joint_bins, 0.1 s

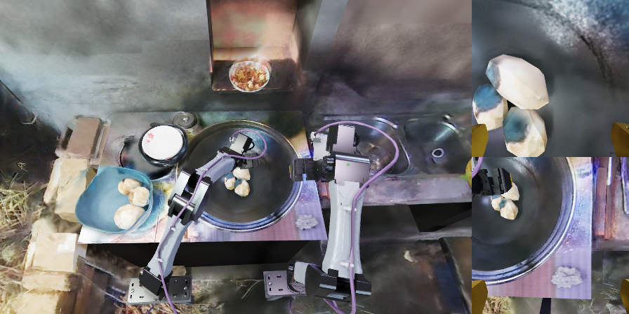R joints -12 77 97 -83 -6 -10, 275 -269 470, 45 1 -89, 0 -100 -2, 93. L joints -33 142 110 -28 0 -33, 492 -85 159, 42 -26 -87, -5 -96 26, 86. Camera -86 -16 1157, 52 -3 -85, -5 -100 1

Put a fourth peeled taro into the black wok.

128 128 128 128 128 128 255 129 112 122 118 128 129 238
